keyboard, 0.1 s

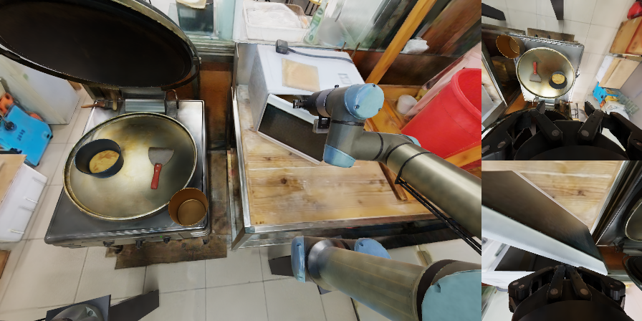R 280 492 533, -9 72 69, -99 0 -13, 0. L -508 344 195, -9 88 46, -98 2 -22, 88. Camera 763, 10 87 49, 99 -11 0

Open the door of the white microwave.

R> a2 s6
